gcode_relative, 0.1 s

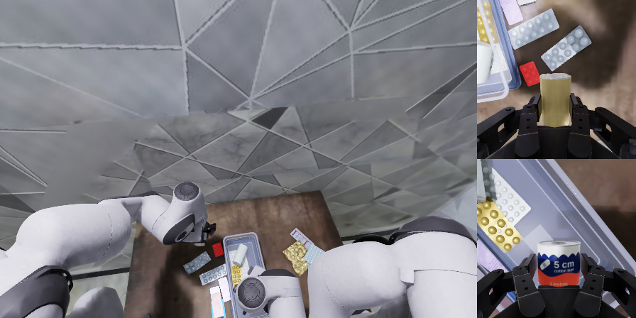R 128 0 51, 12 -7 -99, -53 -85 0, 57. L 342 191 139, 2 -1 -100, 5 100 -1, 34. Camera -42 72 1067, 63 -4 -77, -4 -100 1

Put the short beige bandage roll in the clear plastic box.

T1 G91 G1 X-0.1 Y0.0 Z1.1 A0.0 B0.1 C-0.2 S69.9
T2 G91 G1 X0.1 Y-0.6 Z-0.4 A0.0 B0.0 C0.0 S0.1
